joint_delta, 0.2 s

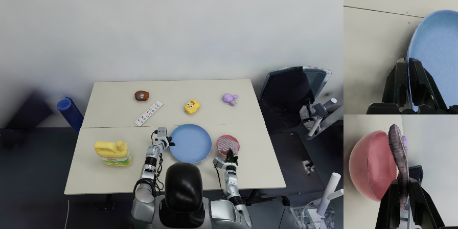R joints -4 -35 9 -7 -48 20 3, 335 -266 91, 97 -12 -22, 20 -15 97, 10. L joints -54 9 0 40 -33 43 0, 427 65 30, 68 -36 -64, -13 -92 38, 4. Camera -103 40 1098, 55 2 -84, 5 -100 1

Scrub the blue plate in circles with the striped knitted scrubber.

R508469487428503518570490 L500500500500500500500496
